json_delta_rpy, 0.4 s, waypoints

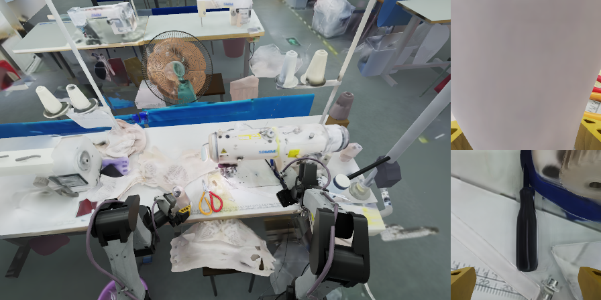R 377 -313 56, 52 -3 -85, 32 -92 23, 77. L 385 130 35, 63 -77 -13, -77 -64 2, 64. Camera -52 -22 871, 64 -4 -77, -8 -100 -2

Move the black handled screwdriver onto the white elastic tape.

{"right": {"position": {"x": -0.2, "y": -0.7, "z": -0.2}, "rotation": {"roll": 0.0, "pitch": 0.0, "yaw": -0.2}, "grip": 0.78}, "left": {"position": {"x": 0.0, "y": 0.7, "z": -1.2}, "rotation": {"roll": -0.2, "pitch": 0.4, "yaw": 0.2}, "grip": 0.48}}
